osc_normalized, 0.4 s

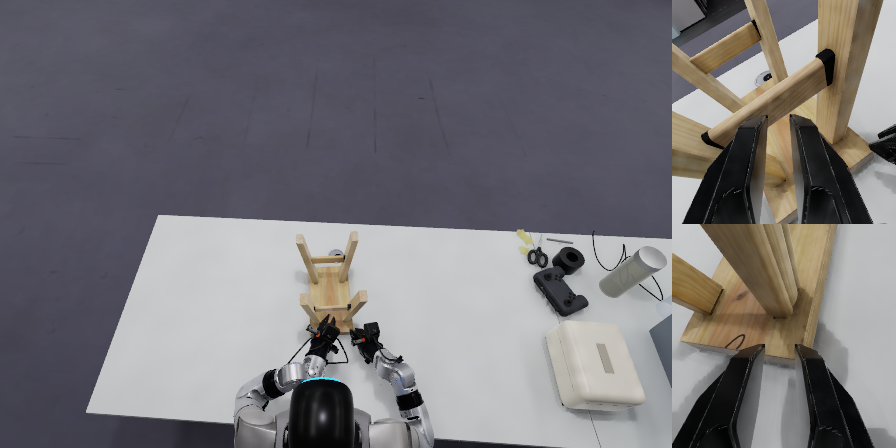R 315 -85 58, 72 47 -52, 31 -88 -36, 16. L 315 -10 149, 92 -26 -28, -35 -86 -36, 12. Camera -97 -5 1207, 57 -1 -82, 2 -100 3

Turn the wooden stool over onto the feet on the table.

[-0.016, -0.041, 0.020, 0.385, 0.133, -0.186, 0.36, -0.001, -0.006, -0.044, 0.389, -0.212, 0.000, 0.48]
